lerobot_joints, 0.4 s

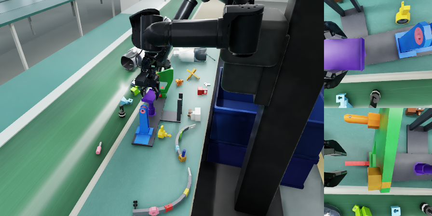R joints 79 -129 -33 -99 -39 11 30, 390 -277 94, -3 26 -96, 99 11 0, 32. L joints -87 4 -115 -87 -114 -63 19, 386 -18 119, -1 0 -100, 100 -8 -1, 60. Camera 52 989 788, 21 -79 -57, -97 -26 0
{"right_j1.pos": 79.1, "right_j2.pos": -129.1, "right_j3.pos": -33.2, "right_j4.pos": -99.0, "right_j5.pos": -39.4, "right_j6.pos": 10.9, "right_j7.pos": 30.1, "right_grip.pos": 30, "left_j1.pos": -87.1, "left_j2.pos": 3.7, "left_j3.pos": -114.9, "left_j4.pos": -87.4, "left_j5.pos": -114.5, "left_j6.pos": -63.3, "left_j7.pos": 19.2, "left_grip.pos": 56}

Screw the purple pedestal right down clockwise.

{"right_j1.pos": 79.1, "right_j2.pos": -129.1, "right_j3.pos": -33.2, "right_j4.pos": -99.0, "right_j5.pos": -39.4, "right_j6.pos": 10.9, "right_j7.pos": 30.1, "right_grip.pos": 30, "left_j1.pos": -90.3, "left_j2.pos": 4.7, "left_j3.pos": -121.1, "left_j4.pos": -93.6, "left_j5.pos": -131.2, "left_j6.pos": -52.9, "left_j7.pos": 31.7, "left_grip.pos": 45}
